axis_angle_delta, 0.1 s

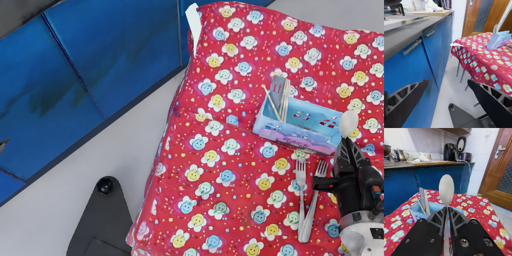R 457 -257 184, 89 30 -33, 32 -95 0, 5. L 257 404 158, 77 -30 -56, -37 -93 -1, 82. Camera 158 -62 950, 29 11 -95, 34 -94 0

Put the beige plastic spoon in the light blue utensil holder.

right position: 2.0 -0.2 1.6; rotation: 0.29 -0.90 0.31 8.0; gripper: 0.0
